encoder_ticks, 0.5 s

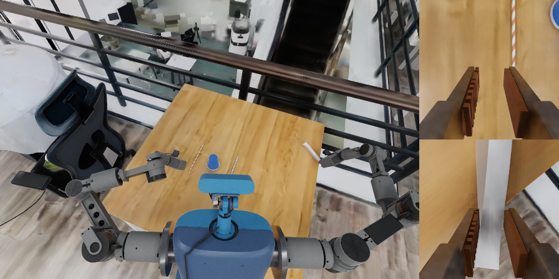R joints 24 28 -52 106 69 -45, 510 -567 36, 32 19 -93, 51 -86 -1, 18. L joints -43 49 -113 -83 78 -53, 425 225 128, 42 -15 -90, -35 -94 0, 17. Camera -121 35 1138, 57 2 -82, 4 -100 0
2318,2367,1461,3258,2835,1540,18,1563,2604,766,1109,2939,1442,17

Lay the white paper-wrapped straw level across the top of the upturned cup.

2366,2461,1375,3224,2854,1675,15,1563,2604,766,1109,2939,1442,18
